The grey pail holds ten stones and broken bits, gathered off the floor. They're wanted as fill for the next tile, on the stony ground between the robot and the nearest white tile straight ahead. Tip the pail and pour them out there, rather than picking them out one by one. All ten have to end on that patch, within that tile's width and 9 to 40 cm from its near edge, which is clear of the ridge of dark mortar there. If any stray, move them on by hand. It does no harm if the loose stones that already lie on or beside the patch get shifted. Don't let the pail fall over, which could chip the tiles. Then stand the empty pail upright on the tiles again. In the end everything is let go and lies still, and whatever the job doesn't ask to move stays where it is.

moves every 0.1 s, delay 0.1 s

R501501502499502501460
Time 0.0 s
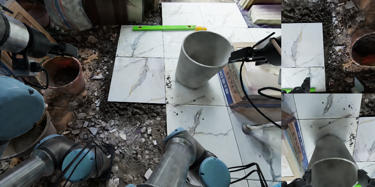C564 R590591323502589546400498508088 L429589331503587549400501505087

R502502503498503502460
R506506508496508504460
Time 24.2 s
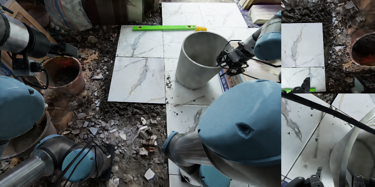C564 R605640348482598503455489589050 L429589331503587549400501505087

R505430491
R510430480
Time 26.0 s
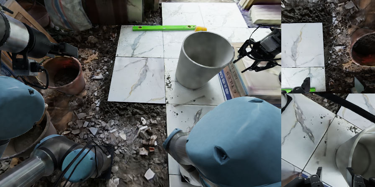C564 R611616337482598503455489589050 L429589331503587549400501505087

hold
hold
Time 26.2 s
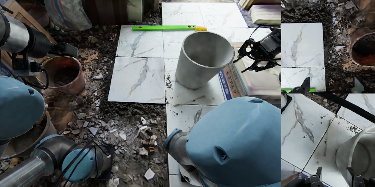C564 R610616337482598503455489589050 L429589331503587549400501505087

hold
hold
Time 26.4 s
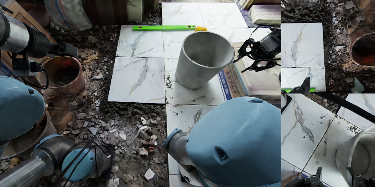C564 R610616337482598503455489589050 L429589331503587549400501505087

hold
hold
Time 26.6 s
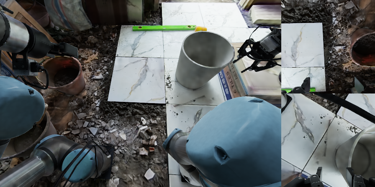C564 R610616337482598503455489589050 L429589331503587549400501505087

done
